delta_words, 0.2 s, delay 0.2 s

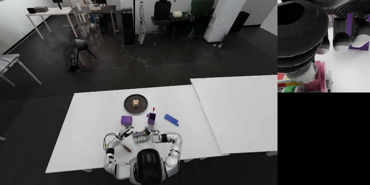R 49 1028 383, -30 95 2, 14 6 -99, 0, tips -3 -91 125, -6 -105 125, 4 -79 86, 19 -84 84, 33 -87 74. L -66 910 357, 92 26 28, 7 -84 54, 29, tips -12 76 135, -14 118 134, -1 79 85, 14 83 83, 28 83 77. Camera 1062, -1 77 64, 100 2 0

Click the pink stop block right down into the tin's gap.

R right 5 up 9 near 7 tipnear 2 tipright 1i500500500m500500500r500500500 L right 0 open 4t500500500i500500500
